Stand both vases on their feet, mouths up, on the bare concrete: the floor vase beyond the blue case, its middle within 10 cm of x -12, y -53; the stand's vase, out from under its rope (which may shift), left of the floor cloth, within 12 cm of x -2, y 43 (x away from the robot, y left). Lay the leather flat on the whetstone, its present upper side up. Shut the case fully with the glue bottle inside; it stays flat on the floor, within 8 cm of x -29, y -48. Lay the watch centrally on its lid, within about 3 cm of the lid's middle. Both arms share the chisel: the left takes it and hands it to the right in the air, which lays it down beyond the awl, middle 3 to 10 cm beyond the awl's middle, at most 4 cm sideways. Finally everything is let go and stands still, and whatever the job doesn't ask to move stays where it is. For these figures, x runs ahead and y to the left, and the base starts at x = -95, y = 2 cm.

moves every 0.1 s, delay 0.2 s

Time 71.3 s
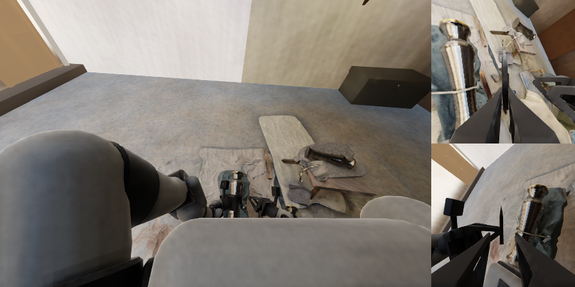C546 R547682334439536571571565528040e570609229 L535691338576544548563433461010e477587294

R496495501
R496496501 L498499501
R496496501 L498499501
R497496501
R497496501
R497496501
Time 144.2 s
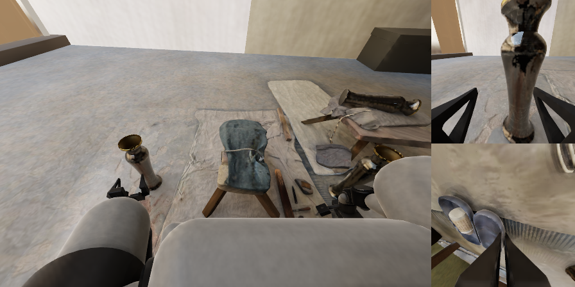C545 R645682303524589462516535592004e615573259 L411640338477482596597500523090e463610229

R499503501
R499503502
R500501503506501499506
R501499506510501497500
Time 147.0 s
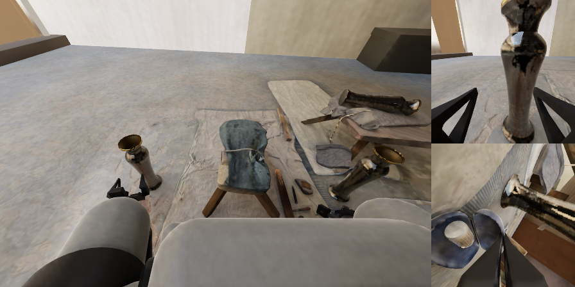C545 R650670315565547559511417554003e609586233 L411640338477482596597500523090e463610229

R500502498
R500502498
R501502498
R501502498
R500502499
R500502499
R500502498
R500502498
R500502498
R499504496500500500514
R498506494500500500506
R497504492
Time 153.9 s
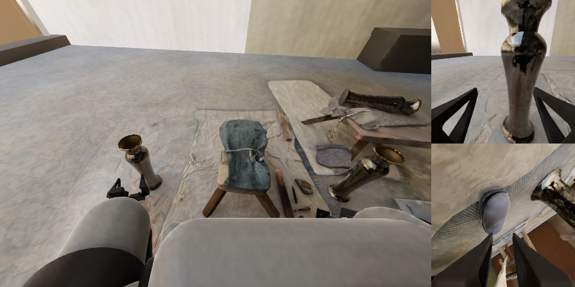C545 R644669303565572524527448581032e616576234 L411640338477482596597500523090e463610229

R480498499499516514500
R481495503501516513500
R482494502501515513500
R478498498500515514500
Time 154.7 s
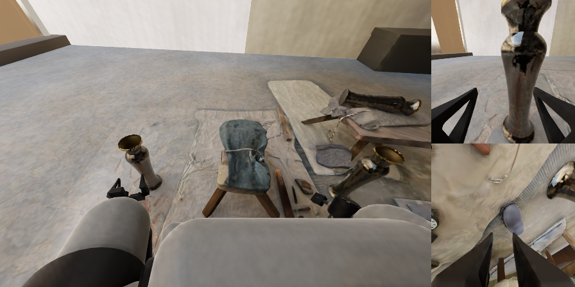C545 R629666302542591503573465559032e614580233 L411640338477482596597500523090e463610229

R468503479499515515500
R470503480499514514500
R481502487499509509500
R482503489499508508500
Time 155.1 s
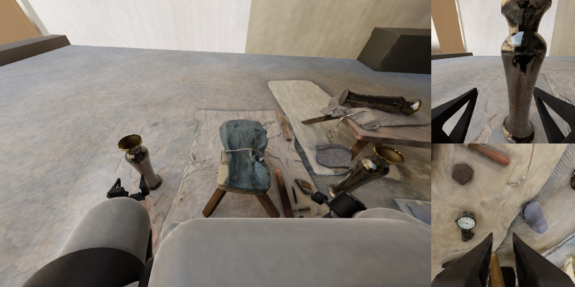C545 R619665296524597497588479542032e609585228 L411640338477482596597500523090e463610229

R484501490500509507500
R483501490500508507500
R485501491499506507500e496503494
R489501493499504505500e499501496
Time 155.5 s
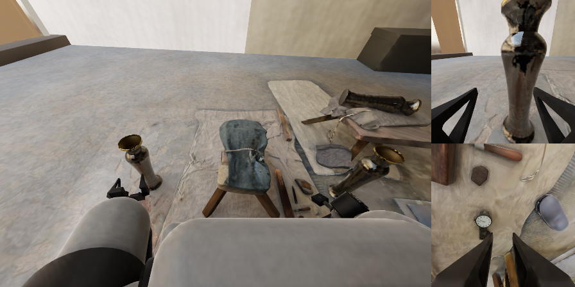C545 R612665292514599495595488530032e606588224 L411640338477482596597500523090e463610229

R495500496500504502500
R494500494500504503500
R493500494500504503500
R492501494500504503500
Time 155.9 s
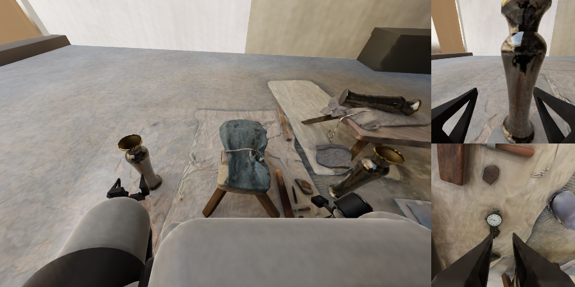C545 R609665290507600494596494526032e604589222 L411640338477482596597500523090e463610229

R494501495500504503500
R497501496
R499501498
R499500498
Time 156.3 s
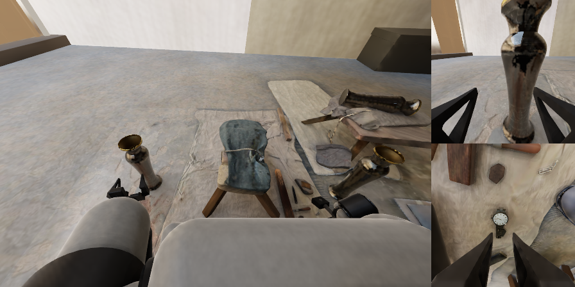C545 R607665289503600495598498521032e603589221 L411640338477482596597500523090e463610229

R499500498
hold
R500501498
R500501498
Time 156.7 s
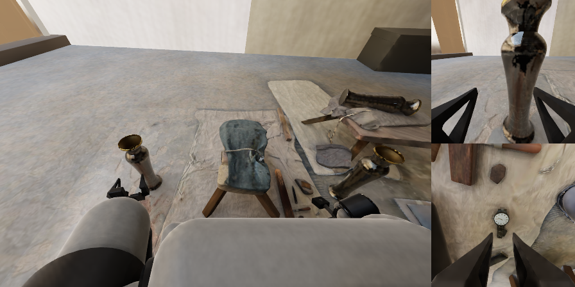C545 R606665289502600495598499521032e603589221 L411640338477482596597500523090e463610229

R500501498
R500501498
R500501498
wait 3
R499509499499500500528
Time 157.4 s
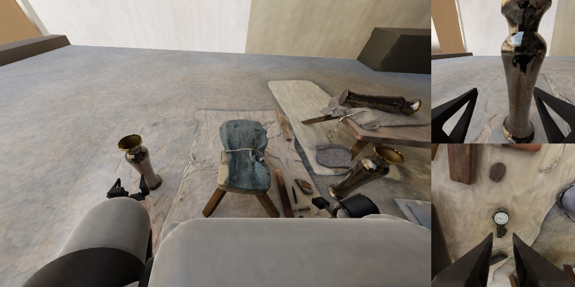C545 R606665289502600494598499520032e603589221 L411640338477482596597500523090e463610229

R499518498499500499528
R499523498500500500515
R500522501
R502513503
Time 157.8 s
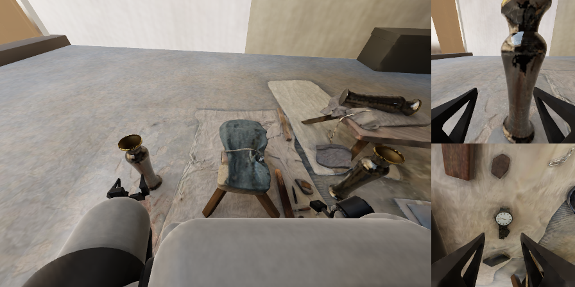C545 R605670286502600492598500520059e602590221 L411640338477482596597500523090e463610229

R500511503e503500503
R501513504e504500505
R500511502
R501509503
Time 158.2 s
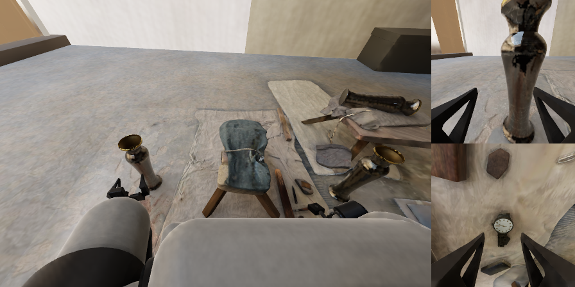C545 R605675286503600493598499520059e601591221 L411640338477482596597500523090e463610229

R501508505
R500509504
R500509504
R501509504
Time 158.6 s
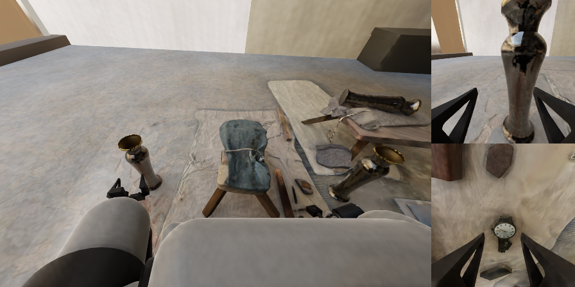C545 R605679286502600492598500520059e601591222 L411640338477482596597500523090e463610229

R502509504
R501507504e504499504
R501504504e504498504
R500502504
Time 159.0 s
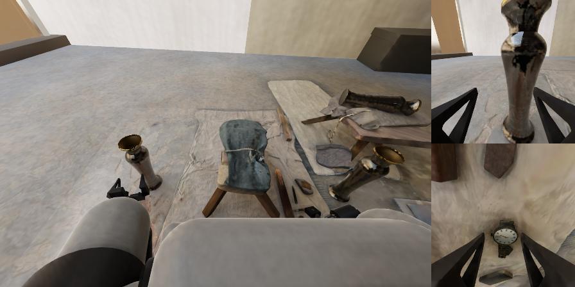C545 R605682286502600492598499520059e601592223 L411640338477482596597500523090e463610229

R501501504
R501501504
R501501503
R501502503
R501502503
R501501503
R501501503
R501501503
R501501503
R501502503
R501502503
R500501501
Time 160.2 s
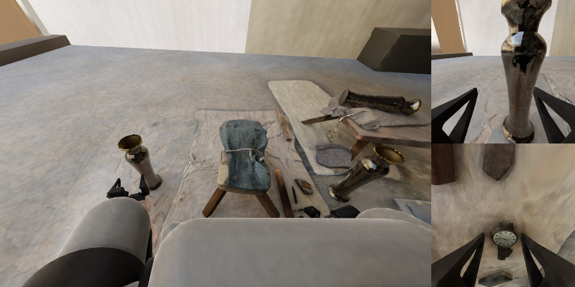C545 R605682286502600493598499520059e602592224 L411640338477482596597500523090e463610229

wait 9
R500501501500500500495
R500502500500500500495
R500502500500500500492
R499501500500500500492
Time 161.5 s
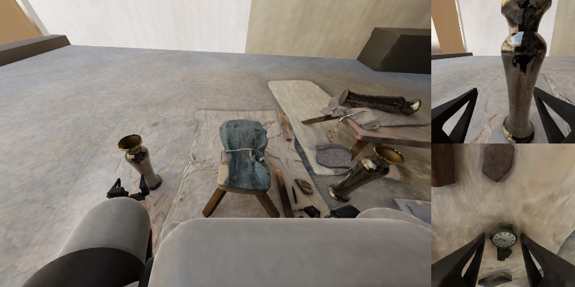C545 R605682287502600493598499520056e602591224 L411640338477482596597500523090e463610229

R499501500500500500492
R500502500500500500492
R500502500500500500492
R499501500500500500492
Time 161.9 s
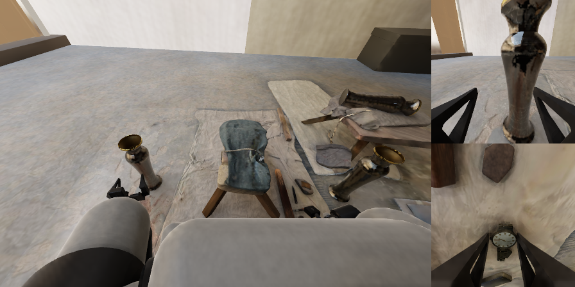C545 R605682287502600493598499520043e602591224 L411640338477482596597500523090e463610229

R499501499500500500492
R500502499500500500495
R500501500500500500495
R499490500500500500506
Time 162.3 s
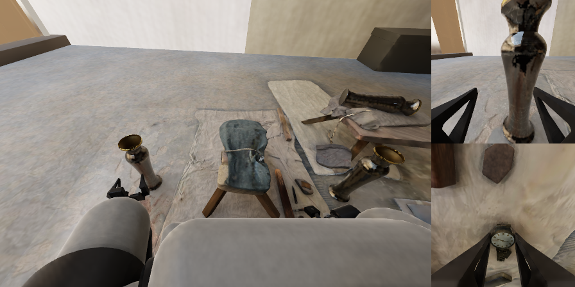C545 R605682287502600493598499520038e602591224 L411640338477482596597500523090e463610229

R500478500
R505472501499498500500
R506473501498495501500
R516482506498490501500
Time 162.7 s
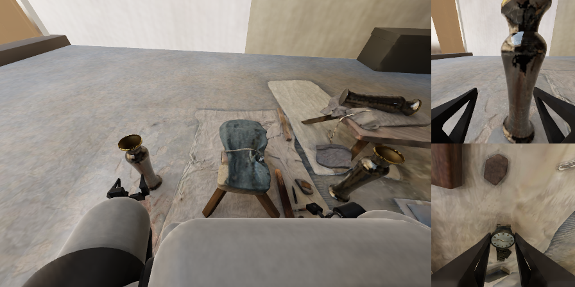C545 R606676288504600495598497521038e604589223 L411640338477482596597500523090e463610229

R525489513499486500500
R521496510499489500500e525473518
R521497510498489500500e522473520
R527498513499486499500
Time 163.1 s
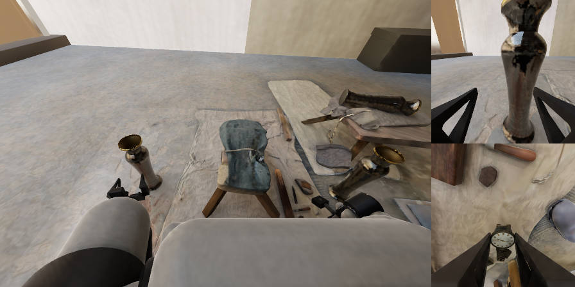C545 R613669293504600495594498535038e612580227 L411640338477482596597500523090e463610229

R524498511499489499500
R524498511499487499500
R526501510498484500500
R533500510499482498500
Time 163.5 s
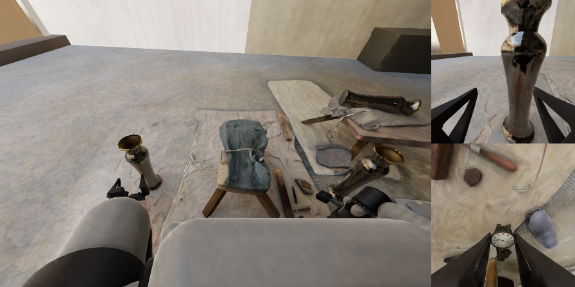C545 R621668299503600496585500553038e619570234 L411640338477482596597500523090e463610229

R529501508499481499500e500499497
R525506500498482500500e497506491
R521508496498486501500
R514505496499491501500
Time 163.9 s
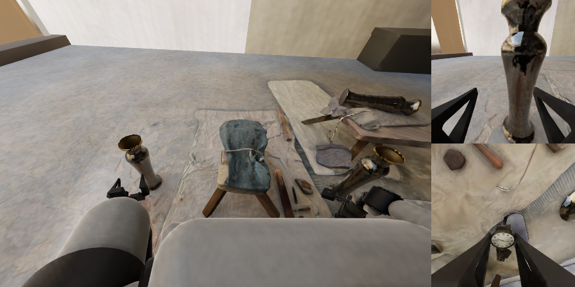C545 R633666305507600497568497573038e621566236 L411640338477482596597500523090e463610229

R513502498499492500500
R512502499499491500500
R513503498499493499500e495511493
R510503499499494499500e494513492
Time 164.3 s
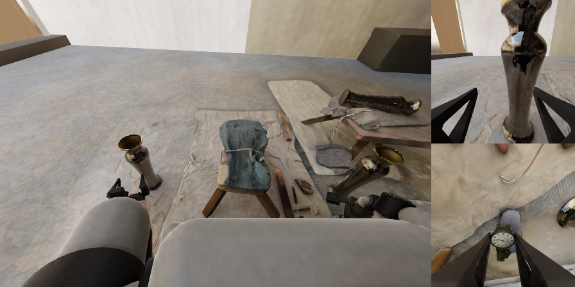C545 R638668304505600497556499583038e620567234 L411640338477482596597500523090e463610229

R506503499500497501500
R508500501501497500500
R510500501500495500500
R511501500500495500500e495510496
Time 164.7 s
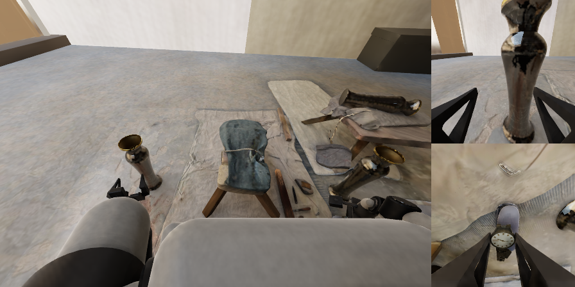C545 R641669304506600497548499588038e619570232 L411640338477482596597500523090e463610229

R509502498499497499500e493514494
R502502499
R500502499
hold
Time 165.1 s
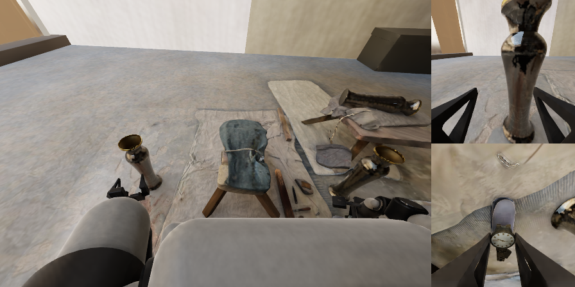C545 R644669304507600498542499591038e618572231 L411640338477482596597500523090e463610229

R501501499
R501502498
R501502498
R501502498
R501502498
R501502498
R500502498
hold
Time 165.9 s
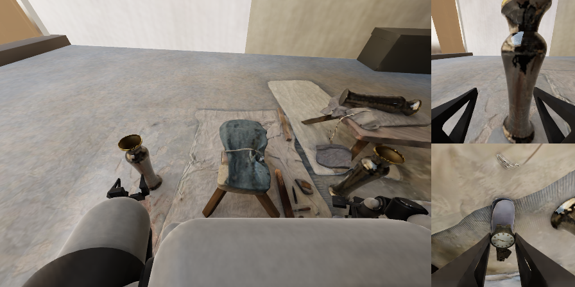C545 R644669304507600498542499591038e618573231 L411640338477482596597500523090e463610229

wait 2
R501507500
R501512500
R503511502501501500500
R504504507e497508502
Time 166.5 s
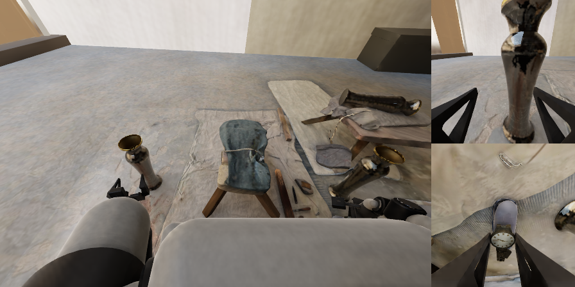C545 R644671303506600496543501590038e617573231 L411640338477482596597500523090e463610229

R504503508e496509501
R501506504
R500507500
R501506501
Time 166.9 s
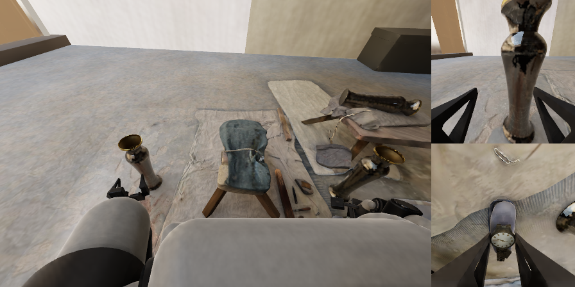C545 R645674304507600497544500590038e617575233 L411640338477482596597500523090e463610229

R502506504
R502505504
R502502503
R501502501
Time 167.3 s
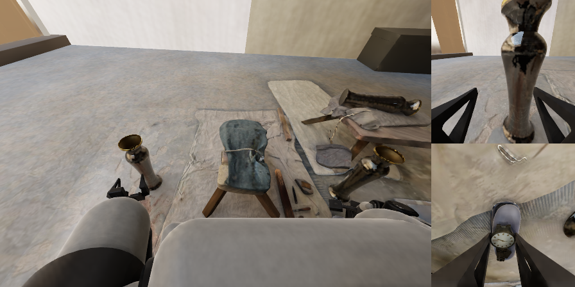C545 R645676303506600496544501590039e617575234 L411640338477482596597500523090e463610229

R501502501
R501502501
R501502501
R501502501
R501502501
R501502501
R501502501
R501502501
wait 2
